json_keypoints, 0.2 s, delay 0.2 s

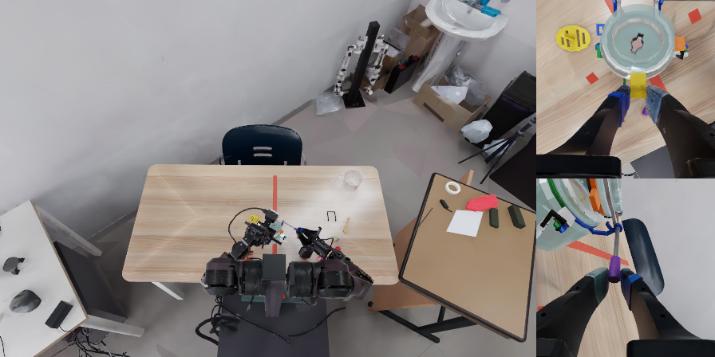R 285 -99 104, 66 74 -10, 41 -25 88, 10. L 257 32 144, 37 -21 -91, -51 -86 -1, 14. Camera -195 22 1337, 51 1 -86, 2 -100 0
{"right": {"points": [205.2, -188.6, 115.6, 278.5, -95.6, 91.0, 290.7, -103.1, 117.0]}, "left": {"points": [212.5, 57.0, 252.8, 248.1, 17.5, 143.9, 265.4, 46.3, 144.3]}}

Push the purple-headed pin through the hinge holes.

{"right": {"points": [211.9, -178.2, 116.0, 287.1, -86.3, 95.9, 295.4, -91.5, 113.3]}, "left": {"points": [212.6, 57.0, 252.9, 251.7, 23.3, 144.1, 262.0, 40.4, 144.3]}}
